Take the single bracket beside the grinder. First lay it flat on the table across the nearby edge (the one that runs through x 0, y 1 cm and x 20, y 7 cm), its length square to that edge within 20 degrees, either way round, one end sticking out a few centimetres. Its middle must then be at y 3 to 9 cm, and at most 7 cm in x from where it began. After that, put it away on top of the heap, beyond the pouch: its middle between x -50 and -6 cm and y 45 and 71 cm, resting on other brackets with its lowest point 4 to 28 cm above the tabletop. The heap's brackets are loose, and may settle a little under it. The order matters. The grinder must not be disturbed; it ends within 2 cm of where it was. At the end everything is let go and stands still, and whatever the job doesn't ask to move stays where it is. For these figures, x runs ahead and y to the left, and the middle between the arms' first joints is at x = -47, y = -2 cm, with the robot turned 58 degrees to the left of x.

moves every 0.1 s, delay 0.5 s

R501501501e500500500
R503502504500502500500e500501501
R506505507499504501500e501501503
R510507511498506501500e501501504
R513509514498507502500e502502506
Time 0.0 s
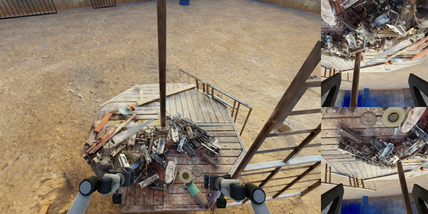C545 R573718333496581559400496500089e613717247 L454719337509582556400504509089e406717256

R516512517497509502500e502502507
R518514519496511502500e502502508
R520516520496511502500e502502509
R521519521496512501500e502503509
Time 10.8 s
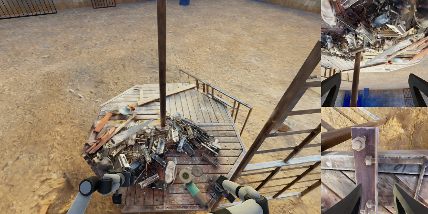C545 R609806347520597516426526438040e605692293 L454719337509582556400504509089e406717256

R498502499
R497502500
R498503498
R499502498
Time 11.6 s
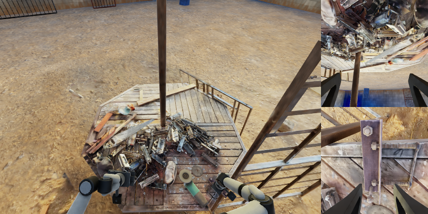C545 R609801346521597516426526438040e605686292 L454719337509582556400504509089e406717256

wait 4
R501507501
R502514503
R501523504
R500527506
R501526506e489515516
R501524504e488513515
R500517504
R499513507
R500508503500500501460
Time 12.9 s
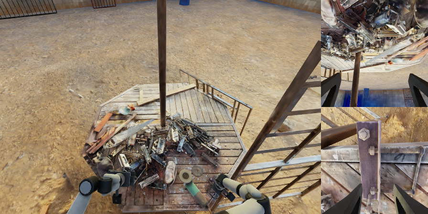C545 R610809347521597515425526439040e604690295 L454719337509582556400504509089e406717256

R499504500500500501460
R499499502501499500476
R499499503
R500499502
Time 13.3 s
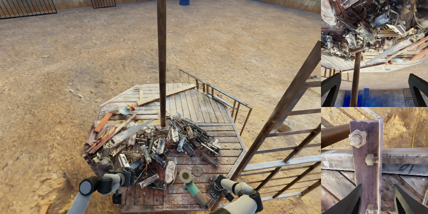C545 R612816348521596516425526439040e601695300 L454719337509582556400504509089e406717256

R500499502
R500499502
R500499502
R500499502
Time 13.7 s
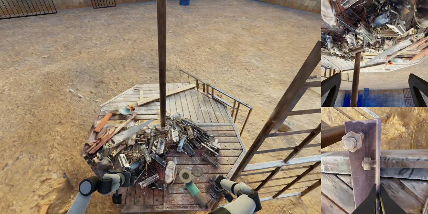C545 R611818348520597515425525439003e601697300 L454719337509582556400504509089e406717256

R500499502
hold
R499492501500502501498
R499484501500504501498
R496468504500509502498
R498456507501513502498
R491452514502517503498
R482455517502519503498
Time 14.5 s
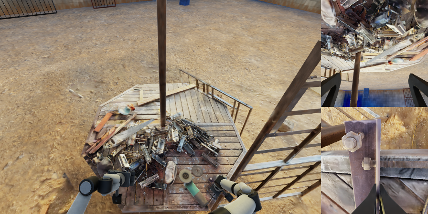C545 R611818348520597515426526438003e601696300 L454719337509582556400504509089e406717256

R472459517501519505498
R470461516501519505498
R471462516501520504498
R468463515501520505498
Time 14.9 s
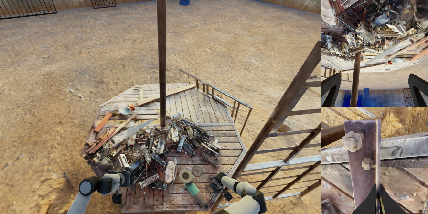C545 R608807349519597513417523449003e602689298 L454719337509582556400504509089e406717256

R460466516501519506498
R453469517501518506498
R442473519501517506498
R436476520502517506498
